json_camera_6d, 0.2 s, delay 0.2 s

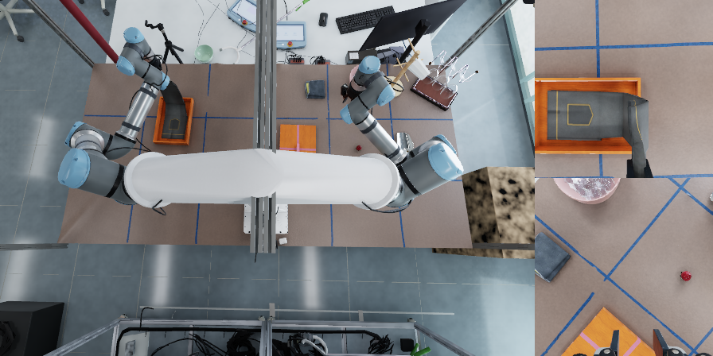R 412 -383 1355, 0 23 97, 63 76 -18, 39. L -587 -555 1459, 1 23 97, 5 -97 23, 12. Camera 1576, -1 -23 -97
{"right": {"position": [0.412, -0.383, 1.355], "rotation": [0.778, -0.611, 0.143, 0.628, 0.756, -0.183], "gripper": 0.039}, "left": {"position": [-0.587, -0.555, 1.459], "rotation": [-0.999, -0.046, 0.018, 0.049, -0.973, 0.227], "gripper": 0.012}}

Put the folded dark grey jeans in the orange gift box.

{"right": {"position": [0.412, -0.383, 1.355], "rotation": [0.779, -0.611, 0.143, 0.627, 0.757, -0.182], "gripper": 0.040}, "left": {"position": [-0.594, -0.408, 1.486], "rotation": [-0.999, -0.044, 0.017, 0.047, -0.972, 0.229], "gripper": 0.000}}
